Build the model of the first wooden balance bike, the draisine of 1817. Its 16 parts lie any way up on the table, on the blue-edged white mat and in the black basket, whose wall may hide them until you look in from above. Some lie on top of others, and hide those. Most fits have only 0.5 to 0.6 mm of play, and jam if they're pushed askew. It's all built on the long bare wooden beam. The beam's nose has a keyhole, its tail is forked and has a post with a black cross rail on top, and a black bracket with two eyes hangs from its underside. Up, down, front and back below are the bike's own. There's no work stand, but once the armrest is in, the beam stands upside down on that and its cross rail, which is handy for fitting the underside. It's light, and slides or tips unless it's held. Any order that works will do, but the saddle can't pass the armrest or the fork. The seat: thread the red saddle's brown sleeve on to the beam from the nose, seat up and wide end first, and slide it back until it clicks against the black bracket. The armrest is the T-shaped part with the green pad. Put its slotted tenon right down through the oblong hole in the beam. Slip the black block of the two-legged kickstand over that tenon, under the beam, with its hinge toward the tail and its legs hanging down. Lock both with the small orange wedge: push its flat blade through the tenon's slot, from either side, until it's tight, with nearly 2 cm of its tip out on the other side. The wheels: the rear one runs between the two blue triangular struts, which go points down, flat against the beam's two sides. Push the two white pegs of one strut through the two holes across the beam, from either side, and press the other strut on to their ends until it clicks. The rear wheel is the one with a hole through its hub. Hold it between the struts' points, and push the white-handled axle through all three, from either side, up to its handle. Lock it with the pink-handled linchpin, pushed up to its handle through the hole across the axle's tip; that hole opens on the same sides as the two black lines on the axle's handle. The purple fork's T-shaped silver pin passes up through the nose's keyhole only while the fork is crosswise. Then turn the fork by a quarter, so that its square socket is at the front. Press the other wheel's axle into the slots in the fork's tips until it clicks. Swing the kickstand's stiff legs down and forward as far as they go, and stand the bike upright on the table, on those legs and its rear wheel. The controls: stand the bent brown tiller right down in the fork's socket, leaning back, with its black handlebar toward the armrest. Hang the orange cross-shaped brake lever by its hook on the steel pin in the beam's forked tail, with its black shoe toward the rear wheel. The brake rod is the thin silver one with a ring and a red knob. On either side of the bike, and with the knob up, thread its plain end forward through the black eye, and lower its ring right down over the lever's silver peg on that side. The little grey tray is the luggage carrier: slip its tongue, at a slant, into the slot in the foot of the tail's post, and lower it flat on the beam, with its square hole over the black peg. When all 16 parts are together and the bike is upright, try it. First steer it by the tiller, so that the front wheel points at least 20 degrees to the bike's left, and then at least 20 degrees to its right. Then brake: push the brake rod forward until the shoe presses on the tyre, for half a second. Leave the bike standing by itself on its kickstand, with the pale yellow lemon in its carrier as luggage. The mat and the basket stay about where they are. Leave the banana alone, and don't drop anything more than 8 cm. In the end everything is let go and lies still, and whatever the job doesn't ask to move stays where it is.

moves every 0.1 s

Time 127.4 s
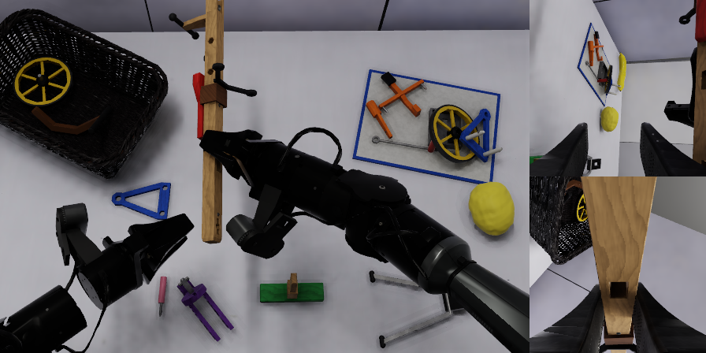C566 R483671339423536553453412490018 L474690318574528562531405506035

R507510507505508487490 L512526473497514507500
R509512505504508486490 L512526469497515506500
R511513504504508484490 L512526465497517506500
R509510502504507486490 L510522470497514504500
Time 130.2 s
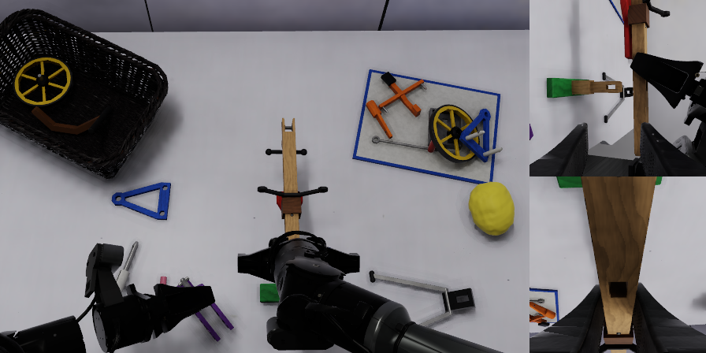C566 R507706317496588547400496499018 L480702300585538536541409499035

R502506502501499497490
R502504502502500497490
R502504502502500497490
R503504502502500497490
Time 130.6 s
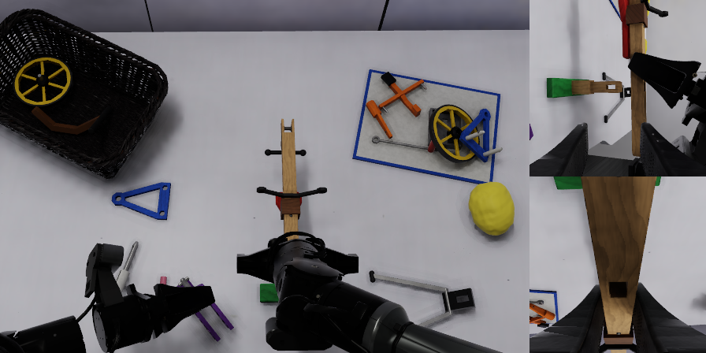C566 R506706317496588547400496499018 L480702300585538536541409499035

R503504502501499496490
R502503502501499497490
R502502501
hold
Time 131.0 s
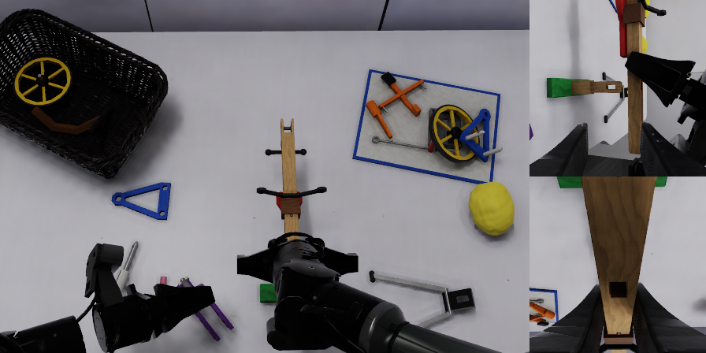C566 R507707318497588548400498498018 L480702300585538536541409499035

hold
hold
hold
R501503499
R502505498500500498490
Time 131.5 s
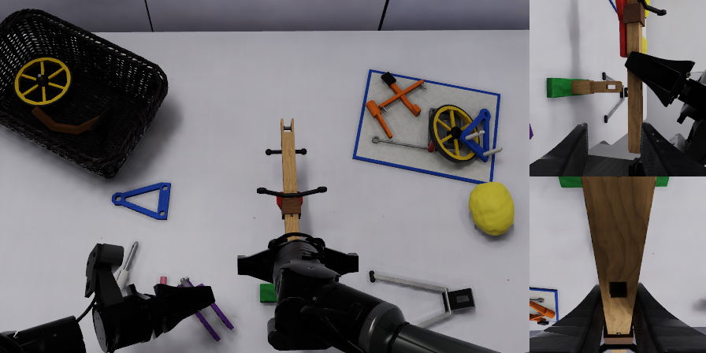C566 R507707318498587548400499498018 L480702300585538536541409499035

R502506497
R501504498
R501502499
hold
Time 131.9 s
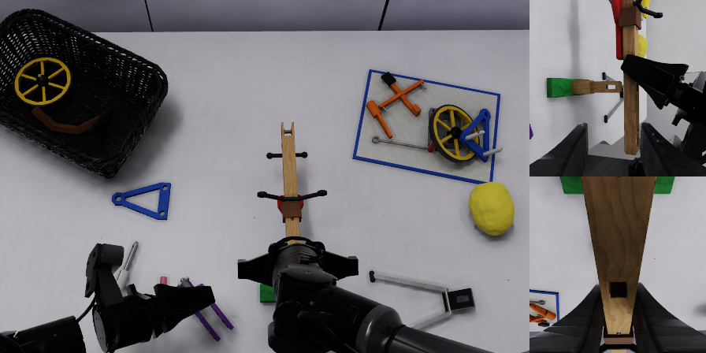C566 R507709317499587548400500498018 L480702300585538536541409499035

hold
R500503500
R500505499
R500507499
R500508499
R499508500
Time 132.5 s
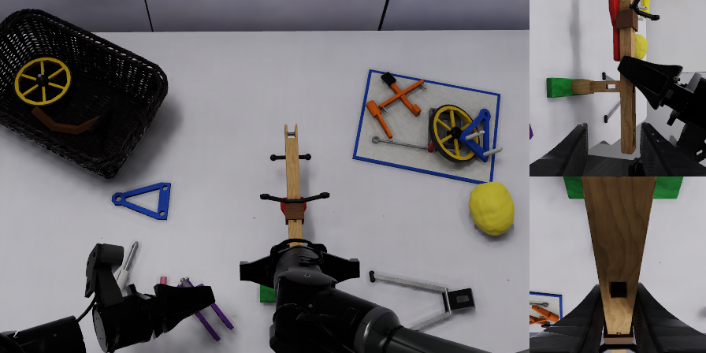C566 R508710317500587549400501499018 L480702300585538536541409499035

R498510500
R498510499
R498510498
R498510497
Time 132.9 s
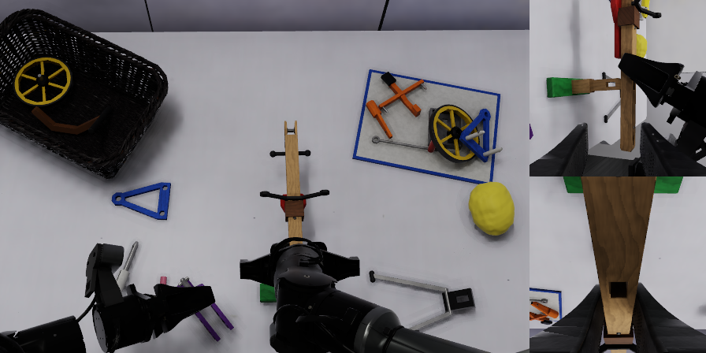C566 R508710318500586550400501498018 L480702300585538536541409499035

R498510497
R498510497
R498510497
R498509497
R498509497
R498509497
R498509497
R499509497
R498509497
R498509497
R498509497
R499506497
R499502497
R498499497
R498496497
R499496497
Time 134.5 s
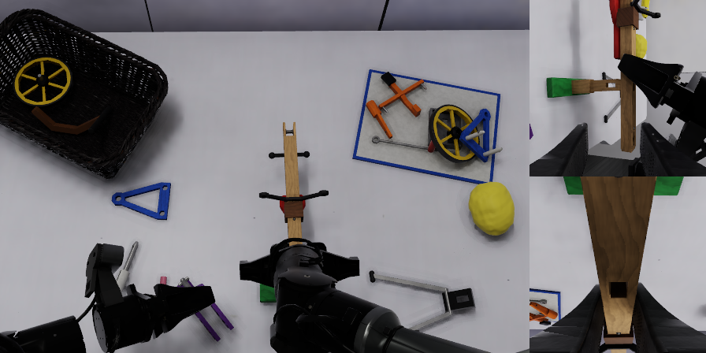C566 R508710317500587549400501498018 L480702300585538536541409499035

R499496498
R499496499
R499496500
R499496500
R499496500
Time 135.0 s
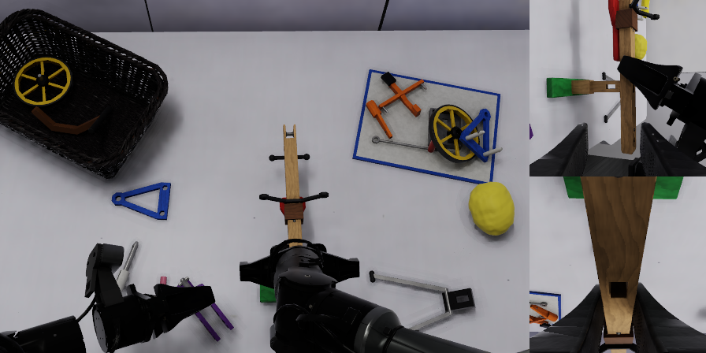C566 R508710317500588548400501498018 L480702300585538536541409499035

R499496500
R499496501
R499496501
R499496501
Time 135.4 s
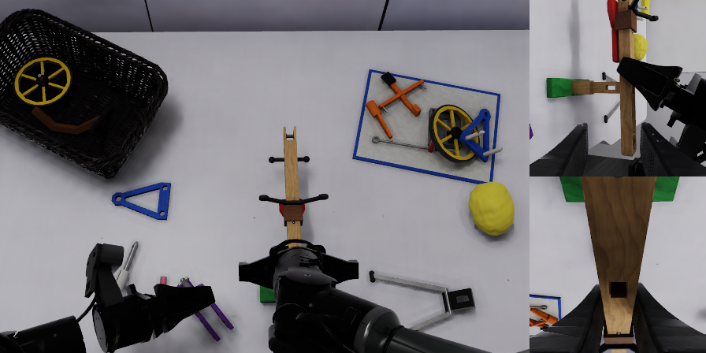C566 R507710316500588548400500499018 L480702300585538536541409499035

R499496502
R499496502
R500497501
R500498501
